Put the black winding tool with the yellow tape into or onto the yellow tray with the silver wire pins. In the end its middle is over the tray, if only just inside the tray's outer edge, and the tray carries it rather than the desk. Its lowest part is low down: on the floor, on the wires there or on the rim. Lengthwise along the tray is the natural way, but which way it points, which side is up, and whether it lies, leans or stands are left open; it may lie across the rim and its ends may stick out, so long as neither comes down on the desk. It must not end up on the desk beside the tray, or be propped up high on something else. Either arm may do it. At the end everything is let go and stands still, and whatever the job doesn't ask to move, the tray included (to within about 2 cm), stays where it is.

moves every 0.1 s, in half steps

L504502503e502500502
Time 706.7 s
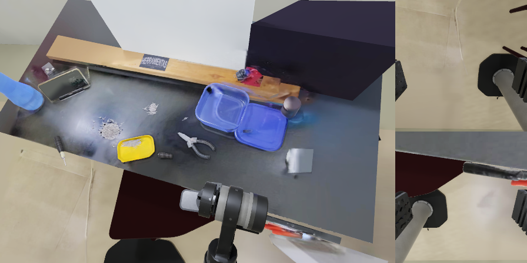C569 R490674254499600498599501486080e490653187 L276674281499600499599501490080e268654215

R503496506 L515504508500492502500e508498503
R501496506 L533508518502486504500e517498506
R501496504 L550510528507484505500e527496509
L565512534509480509500e534494512
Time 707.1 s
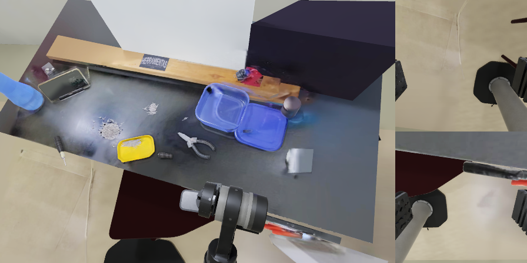C569 R490674254499600498599501486080e490653187 L283676286494600503600506501080e272654217

L580514538511476509500e540490515
L590512541513474508500e546488516
L600508544517474510500e550486516
L609504545523476509500e552484515
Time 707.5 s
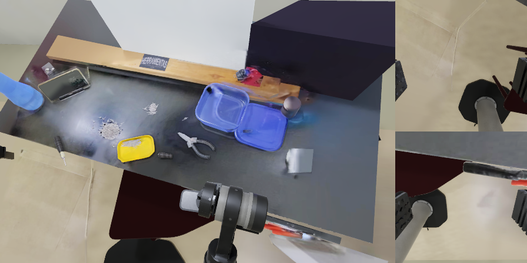C569 R490674254499600498599501486080e490653187 L302679296485598513597512523080e281651220

L612500542525476507500e554484513
L614494538527478505500e554482513
L612486536531480502500e552480513
L609482532530484500500e548482510
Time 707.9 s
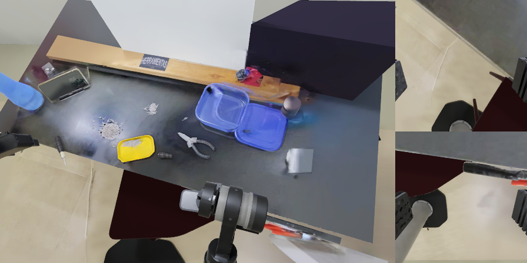C569 R490674254499600498599501486080e490653187 L325677304478592532591507541080e291648222

L600482525528486498500e545482508
L589480521526488497500e539484507
L574480515522492495500e533486506
L554484509516494496500e525490503
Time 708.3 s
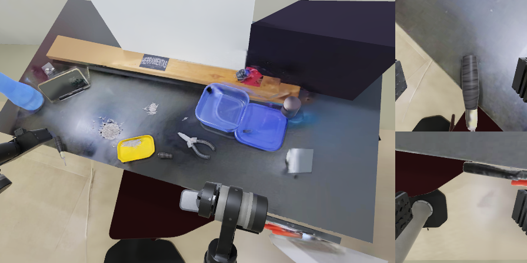C569 R490674254499600498599501486080e490653187 L342674309477586546587497548080e298645224

L531490504508496499500e514494502
L510496501e506496501
hold
hold
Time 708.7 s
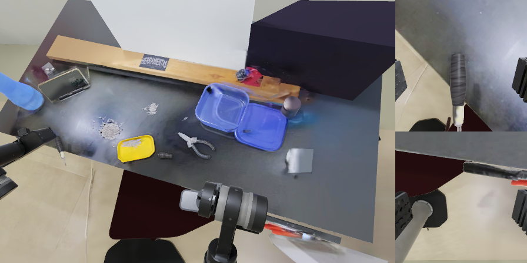C569 R490674254499600498599501486080e490653187 L345673309477584548587496549080e300644224

hold
hold
L499512496500500498468
L501524494500500500468
L499530492500498502483e475502509
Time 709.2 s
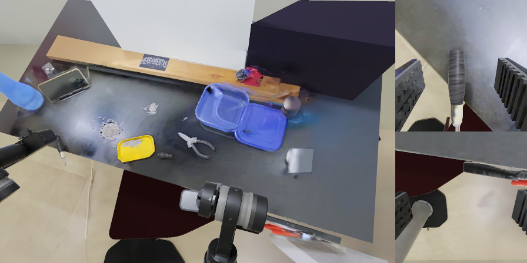C569 R490674254499600498599501486080e490653187 L346676308478585548587495549051e299644223

L499528494500498502495e470498518
L494526501
L496528501
L500528498502500502500
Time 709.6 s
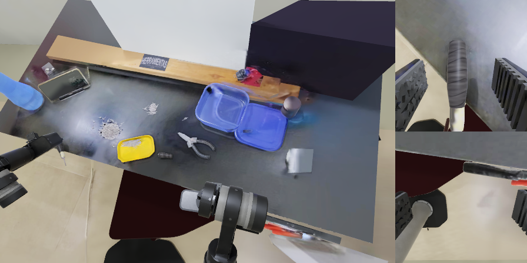C569 R490674254499600498599501486080e490653187 L346681308477584549587495550048e296645225

L500530500e487498508
L500530498e487496510
L496524502
L498526500
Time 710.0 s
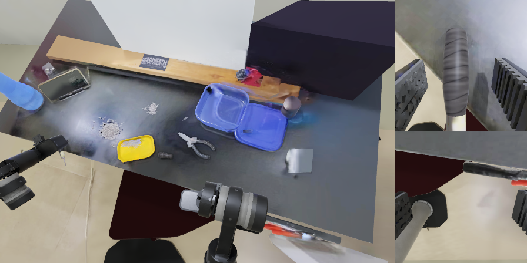C569 R490674254499600498599501486080e490653187 L346687308476584550587495549048e294645225

L498520500
L498512498
L500506500500498500460
L500502500500498500460
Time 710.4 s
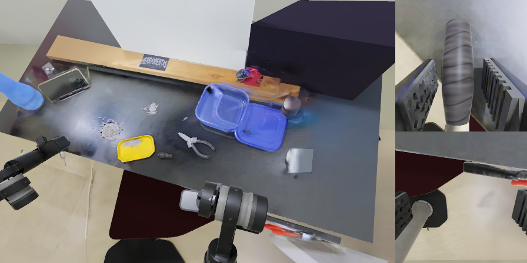C569 R490674254499600498599501486080e490653187 L346689308476583549587495550026e294645225

L500500500500500500467
L500500500500500500481
L498500500500500500481
L498500500500500500481
L498476498
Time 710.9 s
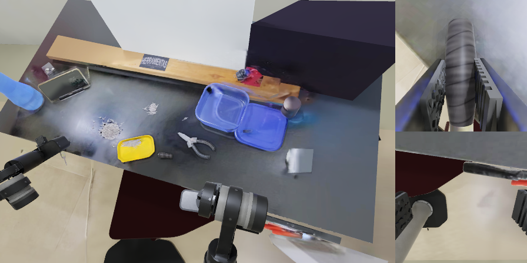C569 R490674254499600498599501486080e490653187 L346689308476584549586496550019e294645225

L498450498
L502428502e501478526
L502418504e504470532
L503446506
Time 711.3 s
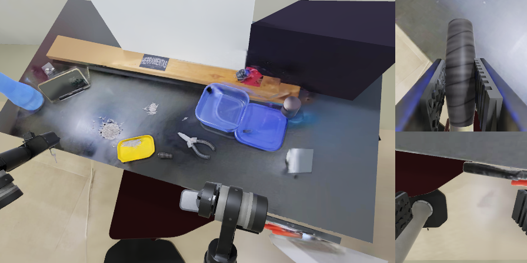C569 R490674254499600498599501486080e490653187 L346675308476584549586495550019e294642229

L502482504
hold
hold
L504502501498502500490e502498502
L516502502498510502490e504496503
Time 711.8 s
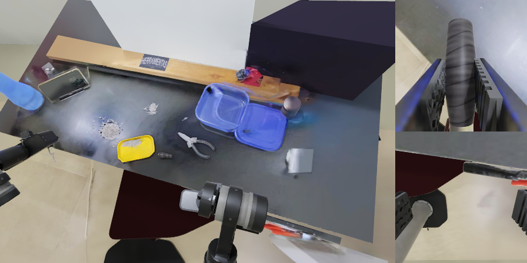C569 R490674254499600498599501486080e490653187 L346675308476584549587496549019e295641230

L533504506496520502490e509492505
L549506508495530505490e511490507
L564506508495538505490e515486510
L577506506495546505490e515484510
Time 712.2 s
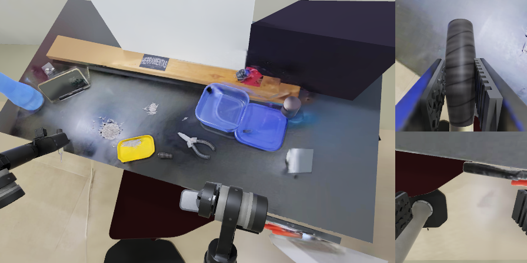C569 R490674254499600498599501486080e490653187 L355676309484585550595500530019e296639231

L587506503495552507490e518480512
L593506502497556506490e522478513
L599504499499560506490e522476513
L600502495499560508490e524474515
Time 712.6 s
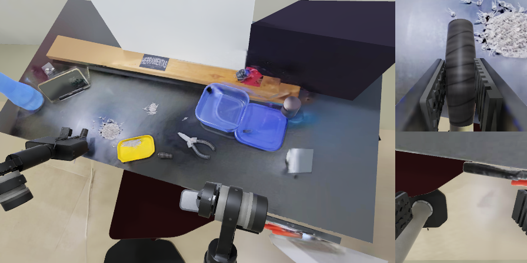C569 R490674254499600498599501486080e490653187 L378678310504586550598506482019e301635234

L602500493501562508490e528472515
L602498491505562507490e526472513
L597498487507560505490e524472513
L593496486507558505490e524472511
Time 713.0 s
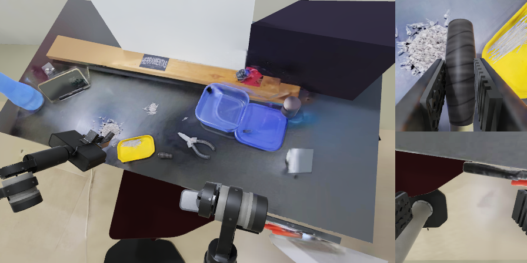C569 R490674254499600498599501486080e490653187 L397679307520586547582512444019e305630236

L585494487509554505490e526472511
L579490486511550505490e523474509
L571490487510544503490e521476507
L563490488510538501490e519478508
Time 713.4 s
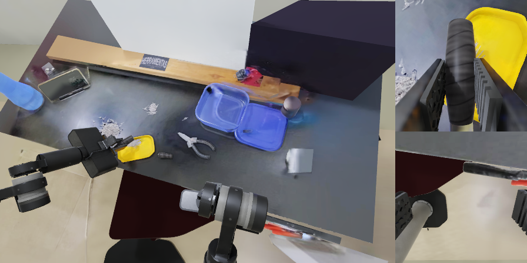C569 R490674254499600498599501486080e490653187 L413678304535583543555519419019e310624238

L551490489510534501490e515480506
L539490493510526501490e513484504
L528492494506518501490e510488503
L516496496504510501490e508492501
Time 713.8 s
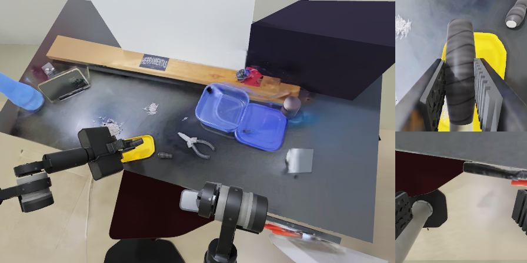C569 R490674254499600498599501486080e490653187 L422676303543581540537525410019e312621239

L508498499e504496501
hold
hold
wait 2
L498510500
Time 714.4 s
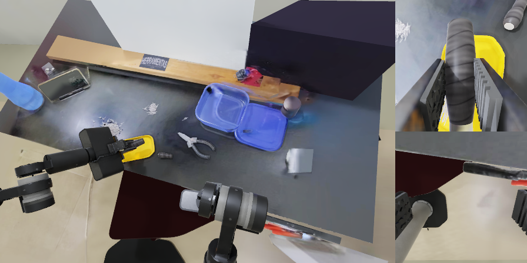C569 R490674254499600498599501486080e490653187 L423676302543581540536526410019e313621238

L498524500
L496526501e511530472
L496526501e514534466
L500532498
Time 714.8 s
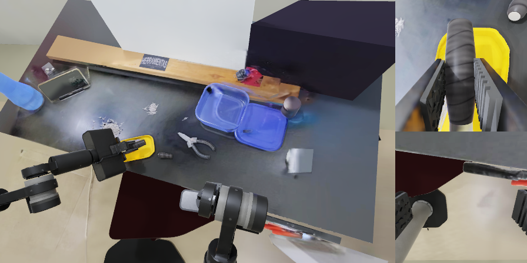C569 R490674254499600498599501486080e490653187 L423681303543581540535526410019e314625235

L498528500
L497524504
L499524504e512514480
L499518504e512514480
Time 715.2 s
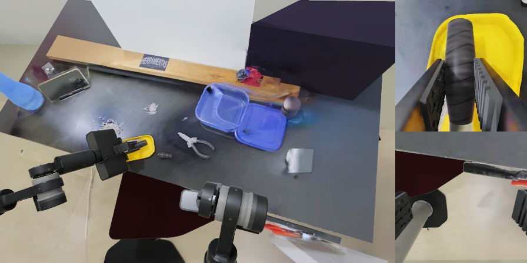C569 R490674254499600498599501486080e490653187 L422686304543581541535527410019e315627233

L502512498
L500504500498500500514
L500502500498500500513
L500500500500500500508
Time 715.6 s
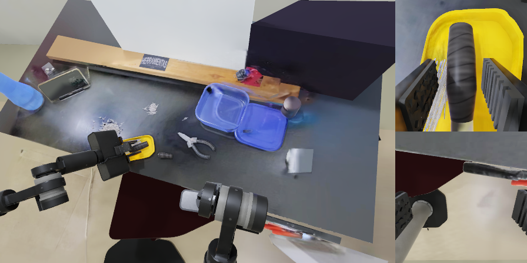C569 R490674254499600498599501486080e490653187 L422687304543581540535525410032e316628232

hold
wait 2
L501474494
L505450489
L495426489500500498540
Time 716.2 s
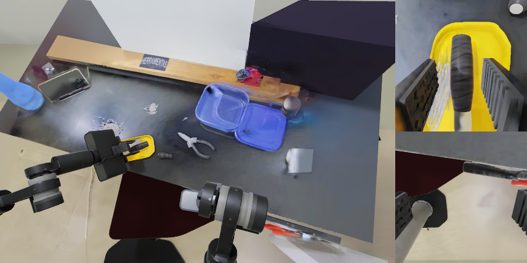C569 R490674254499600498599501486080e490653187 L423681302543581539535525410040e315627232

L480414486500500498540
L472410489502500500532
L474410489502500500512
L485444496
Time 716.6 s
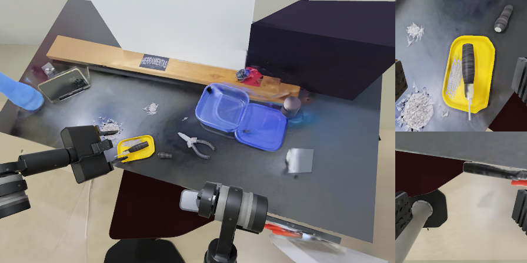C569 R490674254499600498599501486080e490653187 L418663299543581540535525410079e311627235

L496482501
hold
hold
hold
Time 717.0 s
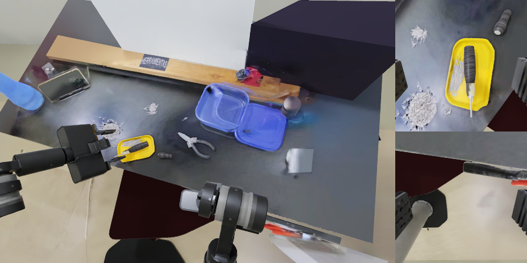C569 R490674254499600498599501486080e490653187 L418662299543581540535526410079e311626236

hold
hold
hold
hold
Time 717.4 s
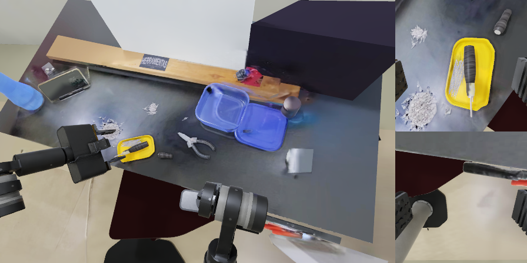C569 R490674254499600498599501486080e490653187 L418662299543581540535526410079e311626236

hold
hold
hold
hold
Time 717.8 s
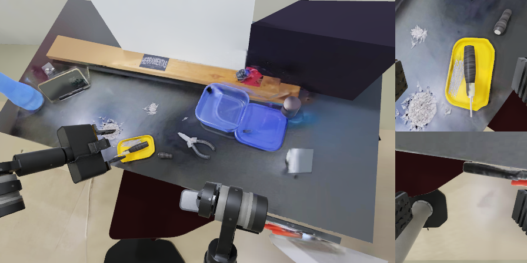C569 R490674254499600498599501486080e490653187 L418662299543581540535526410079e311626236

hold
hold
hold
hold
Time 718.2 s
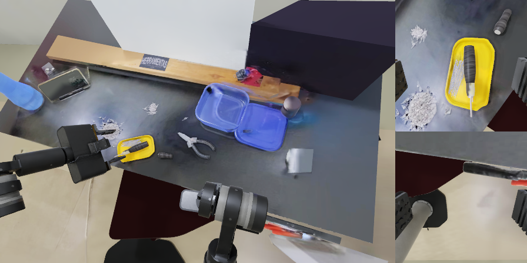C569 R490674254499600498599501486080e490653187 L418662299543581540535526410079e311626236

done
